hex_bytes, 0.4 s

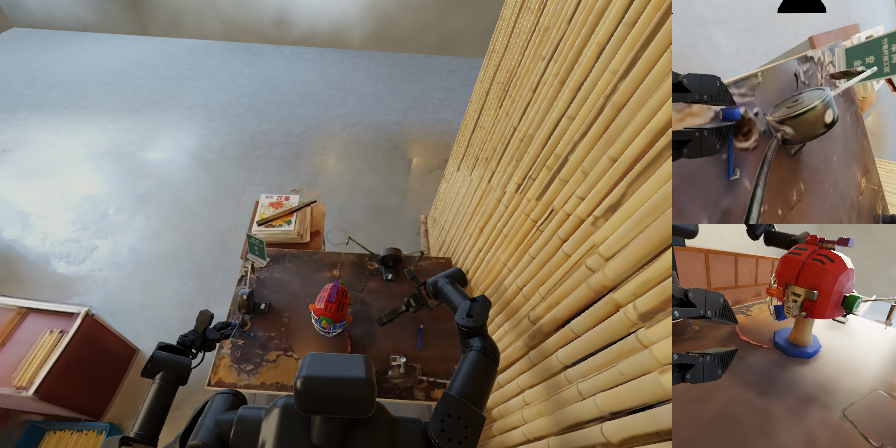R 199 1174 529, -82 48 -30, 38 86 33, 31. L -391 1241 531, 30 74 61, 87 4 -49, 22. Camera 1261, 2 75 66, 100 -2 0

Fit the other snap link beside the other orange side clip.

77F8AF6C65AD5E468AB3F7FD7FD8037F680A805FFF
